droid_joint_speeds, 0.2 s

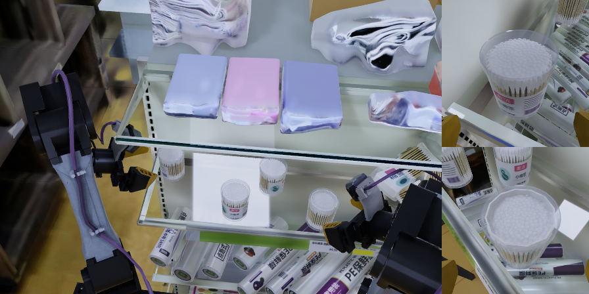R joints -26 69 18 -16 -56 -63, 229 -188 72, 56 66 -51, 76 -65 -1, 91. L joints 31 119 63 -45 67 103, 341 258 56, 41 -83 -38, -90 -44 -1, 83. Camera -354 -2 846, 69 8 -71, 12 -99 0

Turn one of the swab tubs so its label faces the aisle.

[0.00, 0.00, 0.00, 0.00, 0.00, 0.00, 0.01, 0.00, 0.01, 0.02, -0.03, 0.00, 0.02, 0.10]
